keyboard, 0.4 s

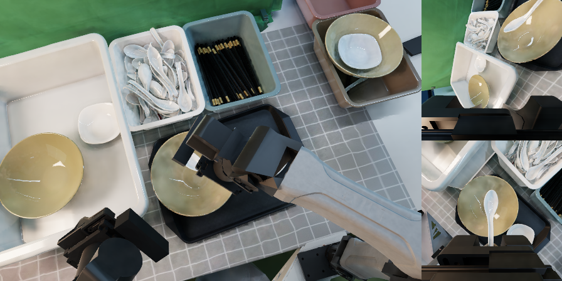R 43 596 98, -25 96 12, 48 1 88, 11. L -228 536 -7, -18 73 66, 55 63 -55, 50. Camera 766, -1 95 30, 100 1 0

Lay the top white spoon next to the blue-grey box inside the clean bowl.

R> a11 f25 s5 k2 l2 x11 L> d1 w1 x1
